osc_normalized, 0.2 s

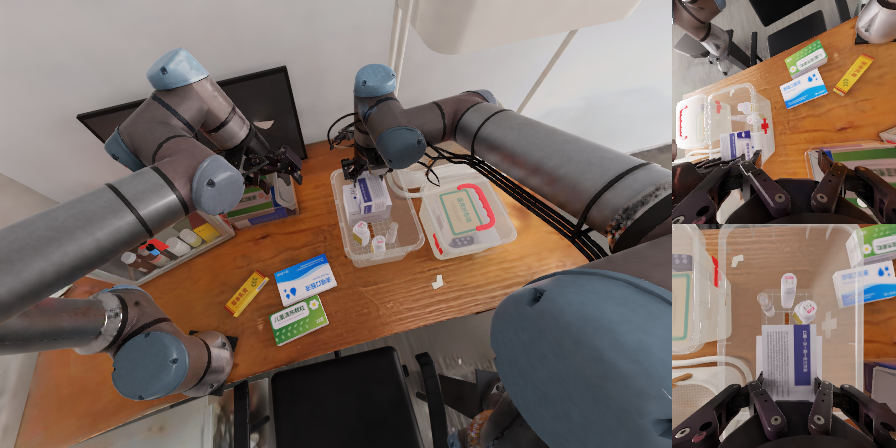R 521 9 140, 0 0 -100, -30 95 0, 68. L 416 208 237, 0 -35 -94, -15 93 -34, 87. Camera 73 1 755, 44 11 -89, 14 -99 -6

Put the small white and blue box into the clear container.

[0.001, 0.000, 0.028, 0.000, 0.000, 0.000, -0.99, 0.000, 0.000, 0.000, 0.000, 0.000, 0.000, -0.99]
